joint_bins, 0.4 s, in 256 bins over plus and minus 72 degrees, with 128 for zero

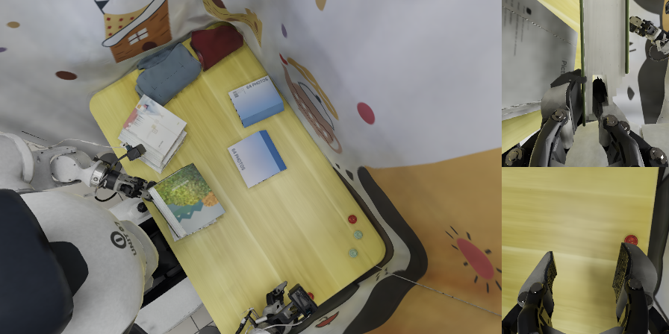R joints -119 -54 112 -137 -46 6 60, 336 -323 164, 66 13 -74, 13 -99 -6, 61. L joints 144 -68 -88 -117 16 -38 -25, 150 120 122, 60 -77 -22, -12 -36 93, 5. Camera 348 -95 1086, 9 13 -99, 84 -54 0

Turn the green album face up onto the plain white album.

128 128 128 128 128 128 128 127 125 128 132 133 116 132 125 0
